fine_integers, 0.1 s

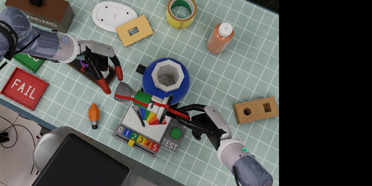R 392 -60 295, -4 100 0, 69 3 -72, 25, tips -12 74 144, -28 113 143, -27 76 81, -46 83 80, -63 89 75. L 387 119 300, -30 -90 -30, 71 0 -70, 63, tips 14 52 146, 28 130 144, 26 80 79, 43 81 74, 61 89 69. Camera 230 -36 1109, 19 10 -98, 47 -88 0
39222,-5962,29532,-14675,-6284,-5641,2543,-1245,7372,14392,-2815,11342,14293,-2726,7636,8126,-4588,8261,7964,-6348,8887,7477,38663,11913,30033,11900,20316,-16866,6269,1376,5178,14622,2795,13001,14408,2595,7955,7898,4323,8146,7418,6109,8897,6910

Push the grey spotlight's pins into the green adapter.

39225,-5980,29519,-14666,-6282,-5650,0,-1250,7324,14412,-2813,11297,14274,-2726,7636,8126,-4588,8261,7964,-6348,8887,7476,38204,13105,30115,10412,19705,-16983,6888,1376,5200,14620,2796,12981,14406,2595,7955,7898,4323,8146,7418,6109,8897,6910
